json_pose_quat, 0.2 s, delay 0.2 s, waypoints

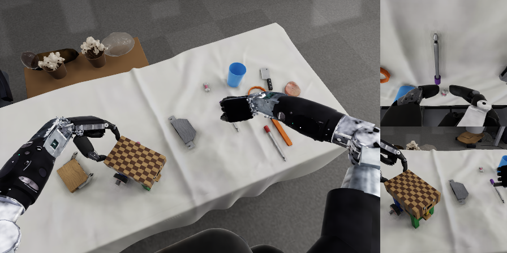R 451 -296 53, 56 5 -82, -6 100 2, 15, tips 27 24 142, 16 61 140, 2 26 75, -14 30 76, -32 34 79. L 448 95 115, -50 -39 -77, 62 -79 0, 52, tips -16 10 142, -6 85 138, 6 33 70, 22 35 69, 39 39 69. Camera 125 -7 764, 41 -18 -89, -39 -92 1
{"right": {"position": [0.451, -0.296, 0.053], "rotation": [0.296, -0.026, 0.955, 0.018], "gripper": 0.015, "thumb": [0.027, 0.024, 0.142], "index": [0.016, 0.061, 0.140], "middle": [0.002, 0.026, 0.075], "ring": [-0.014, 0.030, 0.076], "little": [-0.032, 0.034, 0.079]}, "left": {"position": [0.448, 0.095, 0.115], "rotation": [0.110, 0.890, 0.306, -0.320], "gripper": 0.052, "thumb": [-0.016, 0.010, 0.142], "index": [-0.006, 0.085, 0.138], "middle": [0.006, 0.033, 0.070], "ring": [0.022, 0.035, 0.069], "little": [0.039, 0.039, 0.069]}}

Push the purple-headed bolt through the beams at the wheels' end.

{"right": {"position": [0.462, -0.308, 0.037], "rotation": [0.272, -0.014, 0.962, 0.005], "gripper": 0.022}, "left": {"rotation": [0.111, 0.890, 0.307, -0.319], "gripper": 0.058, "thumb": [-0.016, 0.011, 0.142], "index": [-0.006, 0.083, 0.138]}}
